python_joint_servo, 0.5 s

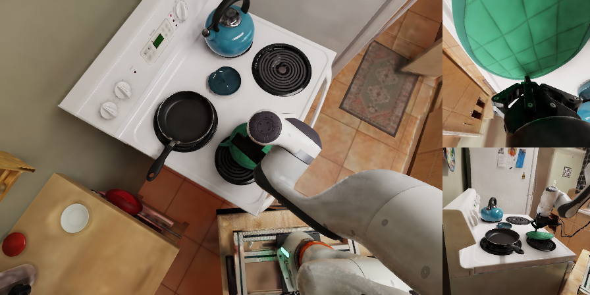R joints -4 -8 23 -150 -36 151 94, 454 109 22, 29 -25 -92, 71 70 3, 0. Camera 225 300 749, 22 -2 -97, -6 -100 1
arm.servo_j([-0.066, -0.145, 0.395, -2.624, -0.629, 2.628, 1.644])
arm.gripper.move(0.000)

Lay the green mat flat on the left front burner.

arm.servo_j([-0.031, -0.164, 0.419, -2.632, -0.578, 2.573, 1.649])
